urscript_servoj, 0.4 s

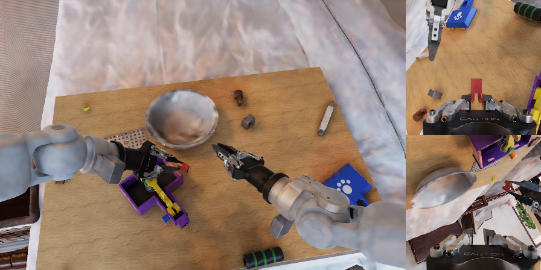R joints -142 -26 80 129 -73 -21 -16, 477 -42 299, 72 63 -31, -46 75 47, 18. L joints 118 36 -66 -113 -31 -11 17, 451 55 251, 24 -70 -68, -73 33 -60, 17. Camera 86 -6 977, 53 0 -85, 0 -100 0
servoj([-2.4787, -0.4561, 1.4025, 2.2555, -1.2754, -0.3744, -0.2833]) # right
rq_move(209) # right
servoj([2.0634, 0.6331, -1.1521, -1.9727, -0.5421, -0.1851, 0.3017]) # left
rq_move(212) # left

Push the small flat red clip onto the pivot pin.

servoj([-2.5037, -0.4481, 1.4310, 2.2560, -1.2837, -0.3625, -0.2877]) # right
rq_move(207) # right
servoj([2.1657, 0.6448, -1.2224, -1.9568, -0.7221, -0.1205, 0.1335]) # left
rq_move(249) # left
